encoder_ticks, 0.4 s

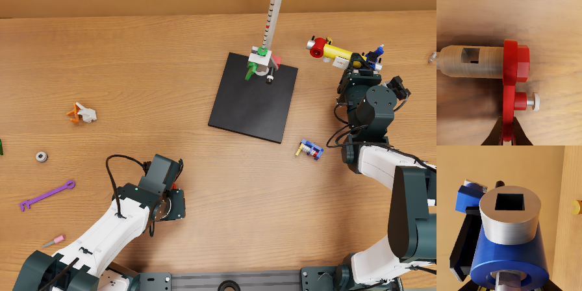R joints -3 102 40 53 1 91, 481 -285 183, 99 -8 -15, -14 3 -99, 28. L joints -24 77 28 -31 4 -27, 187 151 18, 13 -14 -98, 4 -99 15, 7. Camera 34 43 928, 32 -1 -95, -3 -100 0
2014,3204,2507,2646,2056,3084,28,1770,2929,2367,1700,2090,1738,7

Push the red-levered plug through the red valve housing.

2014,3204,2507,2646,2056,3084,0,1773,2890,2413,1635,2093,1733,0
